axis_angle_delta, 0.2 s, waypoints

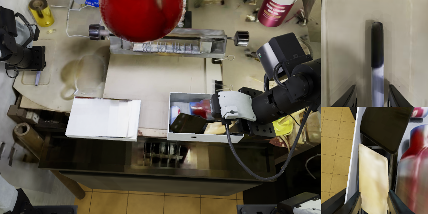R 196 -159 159, -5 48 -87, 100 8 -1, 27. L 456 375 15, 40 2 -92, 3 -100 -1, 33. Camera 3 1 705, 40 -1 -91, -1 -100 1

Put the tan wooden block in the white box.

right position: 0.2 -0.3 0.4; rotation: -0.60 -0.53 0.60 1.3; gripper: 1.7
left position: -0.4 -0.1 -0.3; rotation: -0.57 0.73 -0.37 1.1; gripper: 3.3
